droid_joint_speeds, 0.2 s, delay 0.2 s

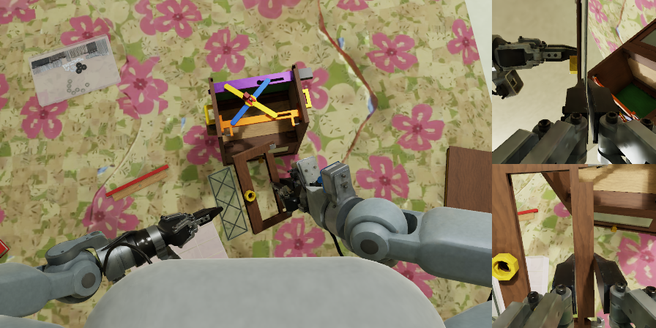R joints -24 27 -63 128 83 -11 36, 306 -64 250, 43 45 -78, 44 -86 -26, 17. L joints 41 -19 64 -110 89 23 -25, 247 58 279, 43 -86 -26, 42 45 -79, 3. Camera 97 6 1200, 26 0 -97, -2 -100 0

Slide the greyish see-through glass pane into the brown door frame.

[0.00, 0.00, 0.00, 0.00, 0.00, 0.00, 0.00, 1.00, -0.01, -0.04, 0.00, 0.01, 0.00, -0.01, 0.03, 1.00]
